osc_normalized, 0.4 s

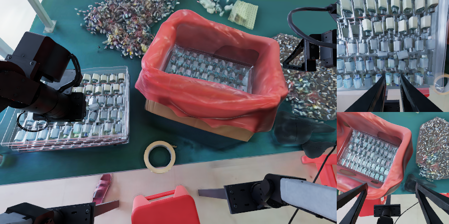R 276 -354 302, 47 -1 -88, -1 -100 0, 98. L 270 225 144, 28 2 -96, -5 -100 -3, 31. Camera 50 16 550, 44 -11 -89, -11 -99 6

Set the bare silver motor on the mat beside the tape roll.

[0.000, 0.000, 0.000, 0.000, 0.000, 0.000, -1.00, 0.114, 0.082, -0.008, 0.024, 0.352, 0.073, 0.29]
